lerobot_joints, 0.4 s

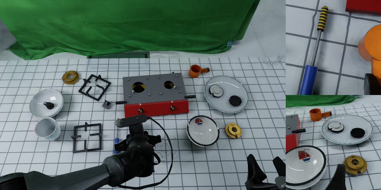R joints -2 6 -3 -7 17 7, 178 -306 161, 94 -5 -35, -7 -100 -5, 65. L joints -59 107 -60 43 44 -101, 274 40 43, 48 9 -87, 20 -98 1, 18. Camera 89 18 676, 49 1 -87, 1 -100 0
{"right_j1.pos": -2.3, "right_j2.pos": 5.8, "right_j3.pos": -3.0, "right_j4.pos": -7.1, "right_j5.pos": 16.6, "right_j6.pos": 7.2, "right_grip.pos": 66, "left_j1.pos": -58.7, "left_j2.pos": 106.8, "left_j3.pos": -59.8, "left_j4.pos": 43.3, "left_j5.pos": 44.3, "left_j6.pos": -100.6, "left_grip.pos": 18}

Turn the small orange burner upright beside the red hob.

{"right_j1.pos": -8.0, "right_j2.pos": 42.4, "right_j3.pos": -29.8, "right_j4.pos": 26.5, "right_j5.pos": 33.0, "right_j6.pos": -8.6, "right_grip.pos": 55, "left_j1.pos": -49.5, "left_j2.pos": 96.9, "left_j3.pos": -61.4, "left_j4.pos": 29.6, "left_j5.pos": 26.3, "left_j6.pos": -97.4, "left_grip.pos": 0}
